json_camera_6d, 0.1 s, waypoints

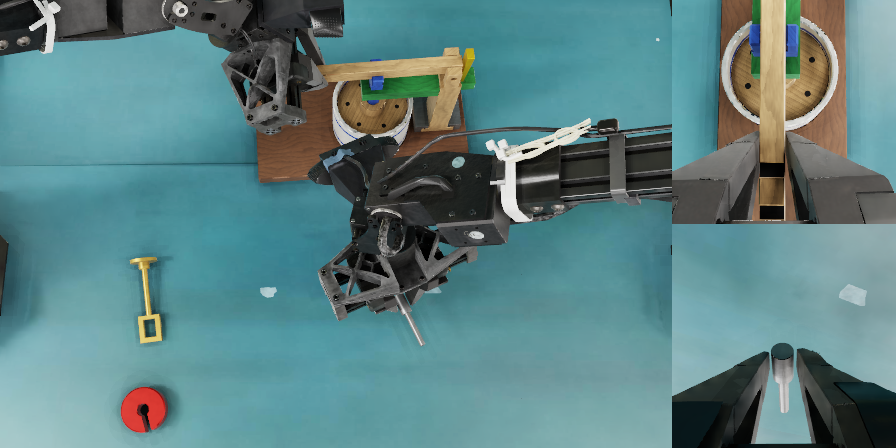R 69 79 787, 10 49 87, 91 -39 11, 11. L -18 -153 758, 57 16 80, 9 96 -26, 11. Camera 837, 0 -27 -96
{"right": {"position": [0.069, 0.079, 0.787], "rotation": [-0.396, -0.779, 0.486, 0.913, -0.393, 0.114], "gripper": 0.011}, "left": {"position": [-0.018, -0.153, 0.758], "rotation": [0.815, -0.222, -0.535, 0.091, 0.961, -0.260], "gripper": 0.011}}

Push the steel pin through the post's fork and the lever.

{"right": {"position": [0.069, 0.080, 0.786], "rotation": [-0.398, -0.776, 0.490, 0.911, -0.396, 0.112], "gripper": 0.000}, "left": {"position": [-0.018, -0.153, 0.759], "rotation": [0.815, -0.224, -0.535, 0.093, 0.961, -0.261], "gripper": 0.000}}
